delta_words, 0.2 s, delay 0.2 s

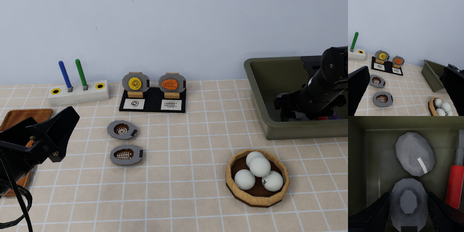R 279 490 477, -1 93 36, 100 0 4, 54. L -189 301 288, 38 7 92, 82 -50 -30, 96. Camera 525, -2 71 70, 100 2 0

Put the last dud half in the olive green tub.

R right 1 up 5 tipaway 0 open 12 L right 11 down 19 away 12 tipnear 6 ccw 1 tipleft 6 open 1
